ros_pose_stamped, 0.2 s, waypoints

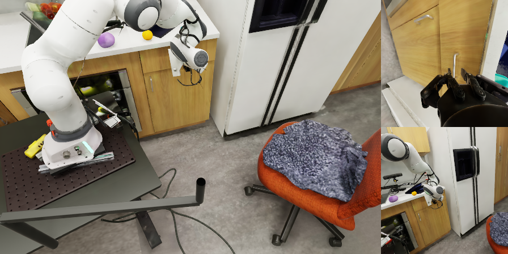R 624 311 49, 19 83 -53, 13 51 85, 37. Camera 84 -683 829, 32 54 -78, 86 -51 0
pose: {position: {x: 0.6235, y: 0.3110, z: 0.0492}, orientation: {x: 0.103, y: 0.869, z: 0.482, w: 0.052}}
gripper: {position: 0.0366}

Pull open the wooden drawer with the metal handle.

pose: {position: {x: 0.6269, y: 0.3217, z: 0.0423}, orientation: {x: 0.103, y: 0.869, z: 0.481, w: 0.053}}
gripper: {position: 0.0361}
